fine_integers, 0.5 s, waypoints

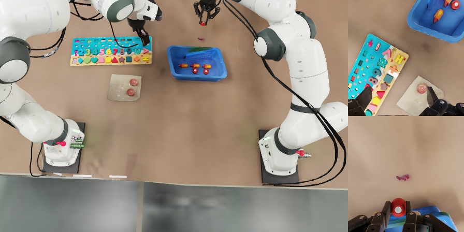R 607 -149 132, -33 9 -94, -27 -96 0, 29. L 420 155 238, 0 1 -100, -83 -55 -1, 88. Camera -255 -27 1190, 30 1 -95, 4 -100 0
60660,-14889,13230,-30205,4189,5391,2884,41971,15508,23775,-27604,14767,37,8780

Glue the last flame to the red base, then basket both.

60675,-14863,13212,-30210,4198,5396,45,41050,18758,25169,-28411,13370,66,8779
